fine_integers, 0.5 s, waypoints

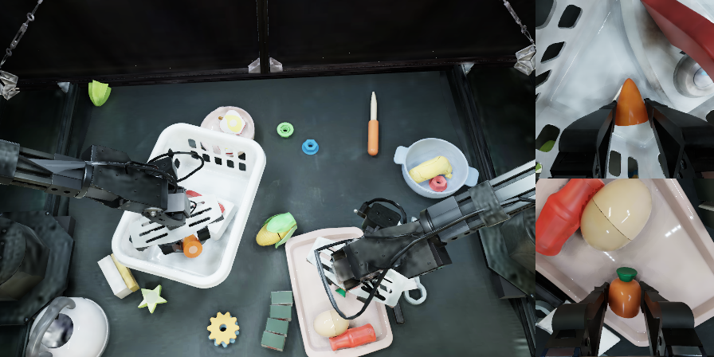R -54 -125 18, 11 -8 -99, 55 84 -1, 29. L 29 151 22, 4 -5 -100, 32 -95 6, 26. Camera -226 4 791, 44 0 -90, -4 -100 -2
-5432,-12537,1789,8573,28917,-649,2941,2913,15052,2163,30445,4994,554,2573

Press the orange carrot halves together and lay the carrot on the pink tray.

-4839,-10798,8362,10829,30470,4086,1816,2975,13897,7874,28200,6327,-222,1528
